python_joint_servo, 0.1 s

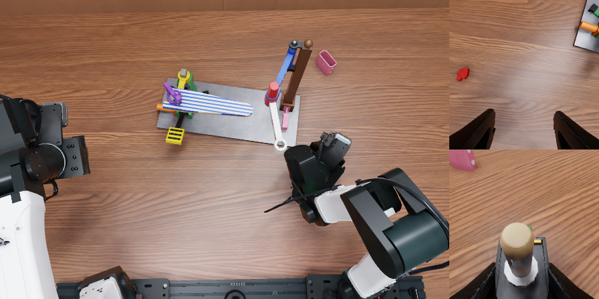R joints 25 102 22 33 47 39, 333 -235 20, 73 -47 -50, -55 -84 -1, 40. L joints 18 68 70 -66 6 10, 261 316 226, 44 2 -90, 11 -99 3, 49. Camera 27 32 912, 33 -1 -95, -2 -100 0
right.servo_j([0.438, 1.784, 0.391, 0.570, 0.818, 0.684])
right.gripper.move(0.040)
left.servo_j([0.314, 1.188, 1.220, -1.156, 0.111, 0.176])
left.gripper.move(0.049)

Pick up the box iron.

right.servo_j([0.436, 1.614, 0.394, 0.426, 0.818, 0.684])
right.gripper.move(0.000)
left.servo_j([0.298, 1.227, 1.280, -1.247, 0.177, 0.081])
left.gripper.move(0.043)
